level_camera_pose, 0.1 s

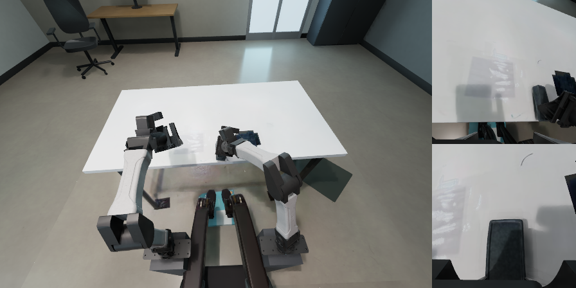R 10 782 567, -25 74 63, 95 30 3, 42. L -202 601 485, 21 64 74, 94 -34 4, 74. Camera 810, -2 78 63, 100 2 0
R502696392475574563595530503042 L449650371521564574594466504074

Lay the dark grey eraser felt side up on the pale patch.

R500687394458563566585552504000 L456654378536557574583444502074
